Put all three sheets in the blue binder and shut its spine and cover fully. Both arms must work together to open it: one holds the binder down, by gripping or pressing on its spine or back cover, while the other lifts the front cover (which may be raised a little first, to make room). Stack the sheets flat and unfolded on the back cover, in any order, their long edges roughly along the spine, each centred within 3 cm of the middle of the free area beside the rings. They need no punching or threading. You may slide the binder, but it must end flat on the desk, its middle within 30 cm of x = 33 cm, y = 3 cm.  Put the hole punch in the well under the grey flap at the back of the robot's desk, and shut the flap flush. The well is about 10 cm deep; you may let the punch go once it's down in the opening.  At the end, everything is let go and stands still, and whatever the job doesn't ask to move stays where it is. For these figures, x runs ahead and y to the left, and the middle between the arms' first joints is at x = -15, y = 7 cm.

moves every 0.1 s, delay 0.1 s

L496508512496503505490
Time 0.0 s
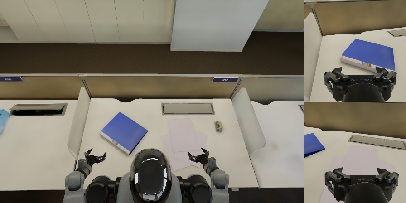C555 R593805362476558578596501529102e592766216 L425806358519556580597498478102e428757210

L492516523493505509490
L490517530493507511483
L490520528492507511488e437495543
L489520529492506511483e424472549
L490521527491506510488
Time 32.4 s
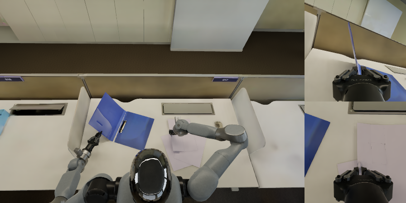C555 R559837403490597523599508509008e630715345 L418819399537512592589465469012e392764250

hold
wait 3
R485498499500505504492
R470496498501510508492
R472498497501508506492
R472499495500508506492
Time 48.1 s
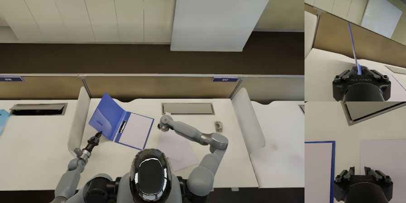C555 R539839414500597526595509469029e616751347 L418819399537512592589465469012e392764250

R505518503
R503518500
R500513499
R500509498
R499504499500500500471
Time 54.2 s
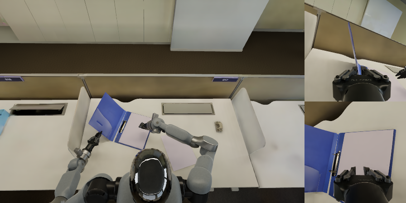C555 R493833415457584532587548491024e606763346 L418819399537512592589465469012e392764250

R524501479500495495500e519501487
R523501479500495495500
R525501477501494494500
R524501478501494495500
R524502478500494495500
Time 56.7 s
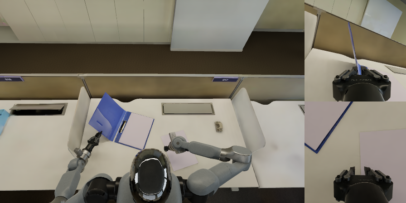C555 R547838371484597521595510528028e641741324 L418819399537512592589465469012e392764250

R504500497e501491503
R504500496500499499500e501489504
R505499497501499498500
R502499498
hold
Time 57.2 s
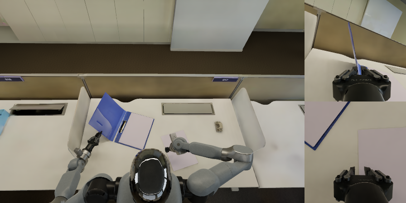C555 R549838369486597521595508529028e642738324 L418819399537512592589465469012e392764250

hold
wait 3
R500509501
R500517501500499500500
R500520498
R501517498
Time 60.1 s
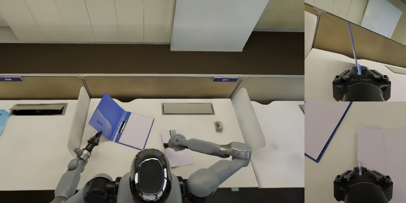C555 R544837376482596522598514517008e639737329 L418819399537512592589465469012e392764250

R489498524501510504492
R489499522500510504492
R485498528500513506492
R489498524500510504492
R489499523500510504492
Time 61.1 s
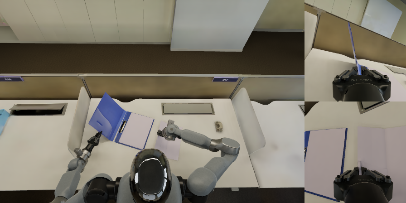C555 R530834401476592531592531478008e629746338 L418819399537512592589465469012e392764250

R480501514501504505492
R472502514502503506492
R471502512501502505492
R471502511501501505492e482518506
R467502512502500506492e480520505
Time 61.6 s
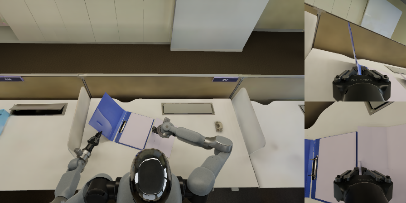C555 R518834408470589534587540473008e621751343 L418819399537512592589465469012e392764250

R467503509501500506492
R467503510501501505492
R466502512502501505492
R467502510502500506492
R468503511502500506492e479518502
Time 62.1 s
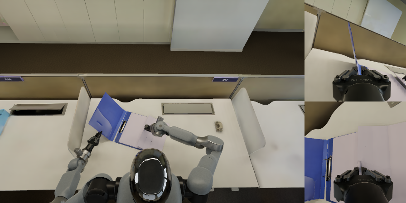C555 R500834413461584537583550474008e611758346 L418819399537512592589465469012e392764250

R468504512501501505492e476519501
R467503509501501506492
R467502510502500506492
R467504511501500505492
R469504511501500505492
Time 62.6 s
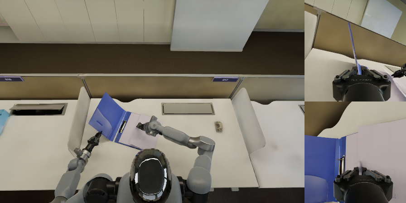C555 R483835419452578540577559476008e600765348 L418819399537512592589465469012e392764250

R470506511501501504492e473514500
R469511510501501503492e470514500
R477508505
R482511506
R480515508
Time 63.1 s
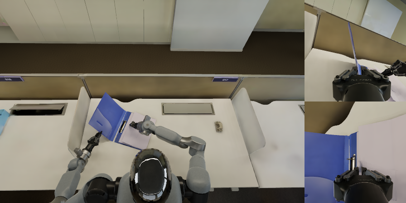C555 R469838423448575541573564477008e588770349 L418819399537512592589465469012e392764250

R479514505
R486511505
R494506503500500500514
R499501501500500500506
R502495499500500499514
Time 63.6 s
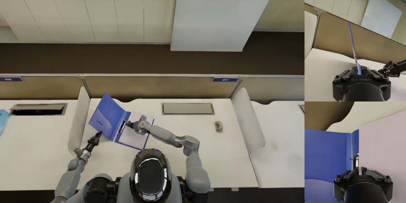C555 R461842426448574541573564477013e580771350 L418819399537512592589465469012e392764250

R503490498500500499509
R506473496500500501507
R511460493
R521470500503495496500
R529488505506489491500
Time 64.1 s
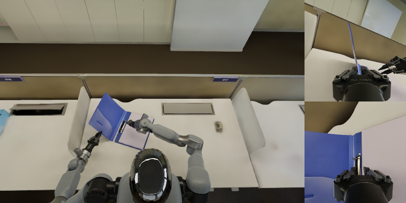C555 R466832423448576540575563478023e586768351 L418819399537512592589465469012e392764250

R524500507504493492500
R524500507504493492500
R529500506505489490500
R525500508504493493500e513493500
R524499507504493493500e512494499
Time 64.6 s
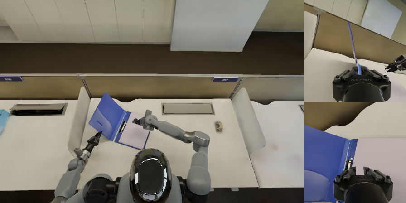C555 R479830427454580539586551496023e594760354 L418819399537512592589465469012e392764250

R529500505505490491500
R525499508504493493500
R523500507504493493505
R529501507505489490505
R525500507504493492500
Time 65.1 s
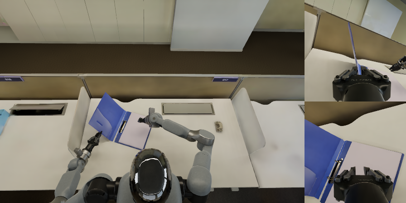C555 R492830429459583538591538514026e600755354 L418819399537512592589465469012e392764250

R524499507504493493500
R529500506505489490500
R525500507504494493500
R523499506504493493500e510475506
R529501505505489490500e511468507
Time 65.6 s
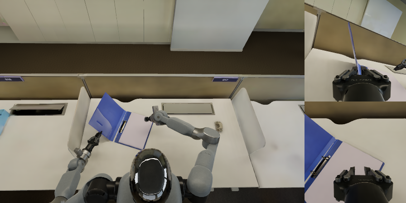C555 R505830432466586538593524529028e606748355 L418819399537512592589465469012e392764250

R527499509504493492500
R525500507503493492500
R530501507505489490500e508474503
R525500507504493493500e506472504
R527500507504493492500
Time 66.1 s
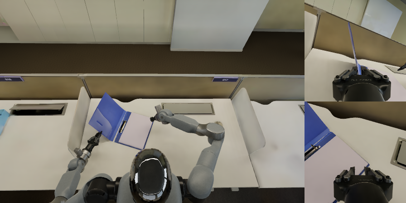C555 R518830436472587540589507546028e610736357 L418819399537512592589465469012e392764250

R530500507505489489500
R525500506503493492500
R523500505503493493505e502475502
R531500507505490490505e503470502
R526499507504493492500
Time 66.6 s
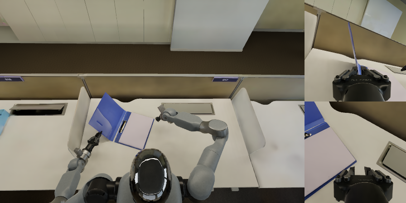C555 R531830439479588542580491559030e613726358 L418819399537512592589465469012e392764250

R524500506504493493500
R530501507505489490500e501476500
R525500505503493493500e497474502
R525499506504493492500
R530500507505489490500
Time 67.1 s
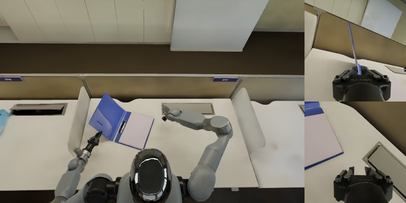C555 R544830442485587547568475569032e614715358 L418819399537512592589465469012e392764250

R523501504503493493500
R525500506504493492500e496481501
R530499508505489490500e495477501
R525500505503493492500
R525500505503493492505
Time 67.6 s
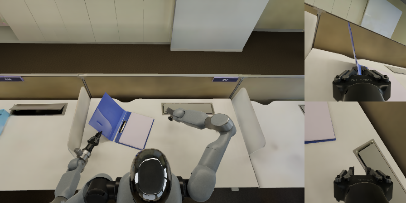C555 R557829445490585551551460576032e613707357 L418819399537512592589465469012e392764250

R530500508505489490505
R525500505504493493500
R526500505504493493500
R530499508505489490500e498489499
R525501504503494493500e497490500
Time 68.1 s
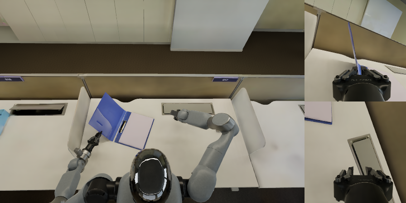C555 R570829449494582557531448579036e614703356 L418819399537512592589465469012e392764250

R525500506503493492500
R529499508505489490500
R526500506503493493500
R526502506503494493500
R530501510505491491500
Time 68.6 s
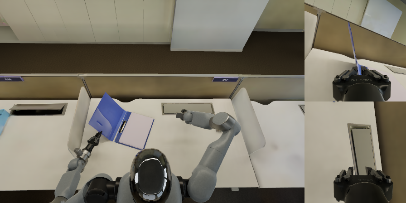C555 R582829451497579561512440579036e614700356 L418819399537512592589465469012e392764250

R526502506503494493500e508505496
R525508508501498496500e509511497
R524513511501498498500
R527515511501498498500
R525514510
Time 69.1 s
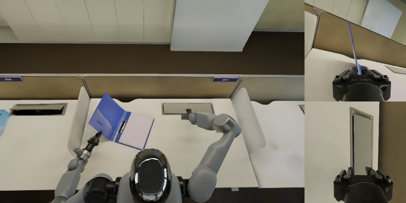C555 R594832456498577564499436577036e616704355 L418819399537512592589465469012e392764250

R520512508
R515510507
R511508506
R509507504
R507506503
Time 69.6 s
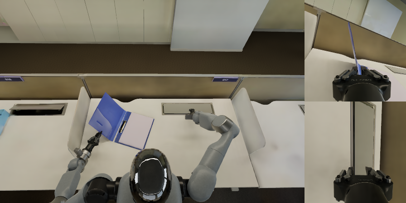C555 R602837460498576565499435576036e616709356 L418819399537512592589465469012e392764250

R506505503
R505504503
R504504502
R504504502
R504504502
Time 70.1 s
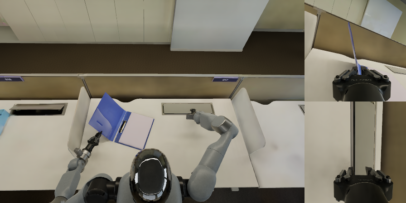C555 R605839461498576564499435576036e616711356 L418819399537512592589465469012e392764250

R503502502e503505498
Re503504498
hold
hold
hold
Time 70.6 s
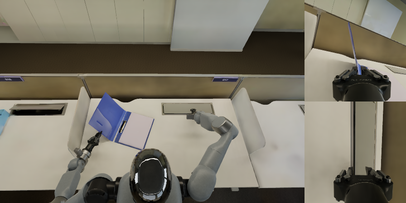C555 R606840461498576564498436576036e616713356 L418819399537512592589465469012e392764250

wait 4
R498505502 L510498499501499508500
R496509505500502500500 L520497497503499516500
R496509505 L529492496505501517500
R497505505 L529492496504501517500
R500504505 L527494495504500517500
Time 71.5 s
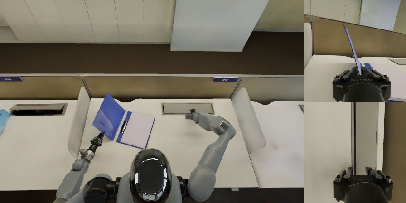C555 R605843463500577564499436577036e615715357 L424818398532516593594487470012e392762247

R498505505 L527495495505500517500
R498505504 L525498494505501516500
R498506502 L524499493505501516500
R498507502 L522501493505500516500e511508492
R498508502 L523502492505500516500e512510492
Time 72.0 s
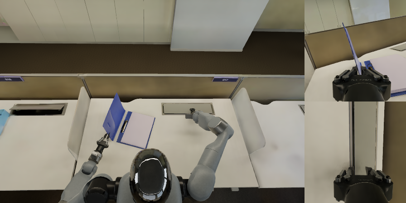C555 R605844466500576565500435576036e613718358 L435817396527517595593522470012e393762245

R498504503 L521502493505500516500
R498501503 L520501494506501516500
R498495505 L520501495507501516500
R498490507 L520503495507501516500
R498483509 L520504495507501516500
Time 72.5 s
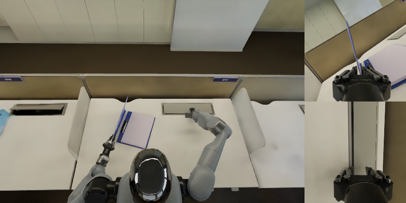C555 R605845467500577564499436577036e612719359 L445818393523513596580553474012e398767242

R498477512 L518505495507502516500
R498471515e505489497 L517507494507503515500
R498467518503499500500e506488496 L515509495508504515500
R498464521504500501500 L515511495509505515500
R498462523504500501500 L514511495509505514500
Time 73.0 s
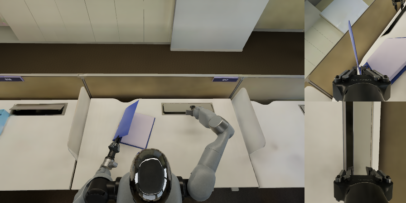C555 R605837469499578562499438578039e613715358 L454820390526505596559578480012e402771243

R498468522 L513512496505506514506e502505504
R498474519 L512512497501507515506
R498478519 L509510499498508515507
R498478522 L509508499496509515500
R498480526 L510506499496510515506
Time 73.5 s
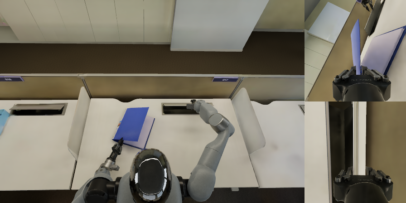C555 R605826477499577563499437577038e611712359 L461826388537510592533591477019e399771247

R498482528 L511505499496510515500
R499486528 L510506499496509515506
R499489526 L511506499495509515500
R500492514e496509502 L510507500494507515506
R500493502e506499497 L509506501495505516500
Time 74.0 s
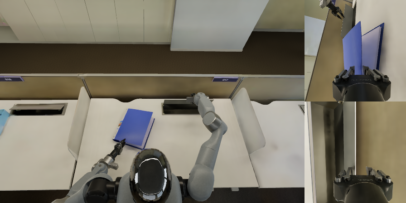C555 R605820488499577564498436577038e605715362 L465832387546531583502593464027e391765254

R500491484 L510506500496505515506
R498489471 L509505500496504513505
R497491469 L507504501497503510500
R507500473496501499507 L506504501498503509500
R520506476493502498507 L504506501498502510500
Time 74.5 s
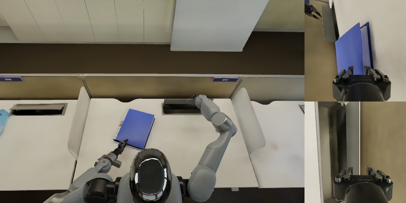C555 R606816479500577564499436577039e614707357 L469837387542549577477587457034e388764260

R523505482494502498505e512499492 L504505501498501508500
R525504483495502498507e512500492 L504504500500501505500
R524506481494503498506 L503504500501500504500
R523506483494503498500 L502505500500500504500
R524504483494503498506 L499502493
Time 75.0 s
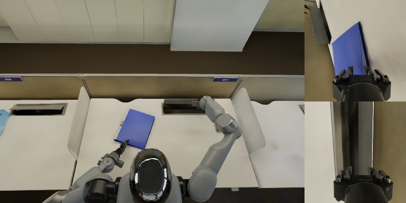C555 R618819469506583555501445584048e619705354 L470840386536555575465583456034e388765263

R528505481494503497505 L496499486
R526503484495502497500 L496499485
R525504484494502497506e508503494 L498486487500504500500
R528504482494503497506e509504494 L500474487500507500500
R524505485495503499500 L501473490500506501500e484472500
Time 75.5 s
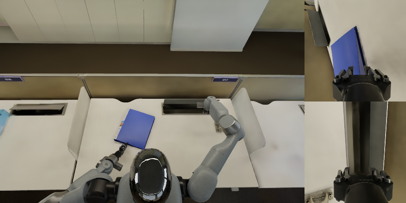C555 R631822460513589544502455589056e621705352 L468838380538556573463582457034e385759261

R523505484495503498506 L504471489500507500500
R526505483494503497505 L504467489499509500500
R526506482494503497500 L504465492500509500500
R528505482494503497506 L505479495500505500500
R530507479493503497506 L503494497
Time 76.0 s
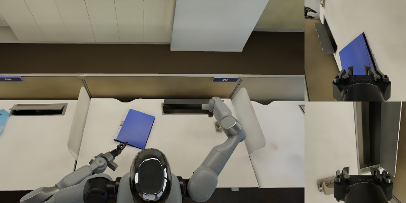C555 R644825451518592534505464593063e623706350 L469823375547557567457581461034e376742265

R527505483495502497500
R526505483495502497507e505508497
R527506480493503498505e504510498
R524506484494503499500
R525505485495503497506
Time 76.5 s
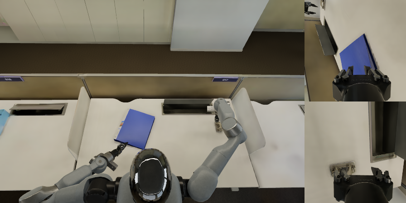C555 R657828440524595522508475597071e625709349 L470822375548557567457581461034e375740266

R526505483494503497506
R523506484494502497500
R514503492497501498500
R510502494498501499505
R512502492497501499505
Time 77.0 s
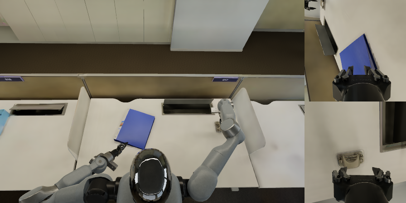C555 R667830434528595513512483598077e624713350 L470822375547557567457581461034e375740266

R512503492497501499500
R509502494
R507502496499501499500
R507502495
R505502496498500499500
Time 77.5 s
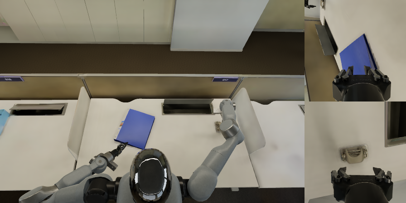C555 R672831430529595509513486598081e624715350 L470822375547557567457581461034e375740266

R505501496
R504501498499500500500
R504501497499501500500
R503501498
hold
